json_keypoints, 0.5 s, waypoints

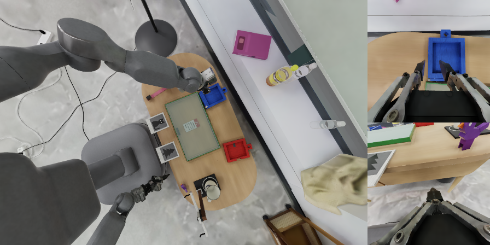R 207 -183 -53, 79 0 -62, 0 -100 0, 0. L 651 244 61, 47 3 -88, 7 -100 1, 37. Camera 411 54 841, 2 6 -100, 93 -37 0
{"right": {"points": [112.7, -183.1, 20.7, 207.2, -173.1, -53.2, 207.3, -193.1, -53.2]}, "left": {"points": [594.3, 241.0, 167.2, 652.8, 215.7, 61.6, 648.9, 272.7, 61.2]}}

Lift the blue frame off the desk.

{"right": {"points": [112.4, -183.3, 20.5, 207.0, -173.2, -53.4, 207.1, -193.2, -53.4]}, "left": {"points": [614.4, 244.0, 125.2, 672.9, 219.6, 19.5, 668.9, 275.8, 19.3]}}
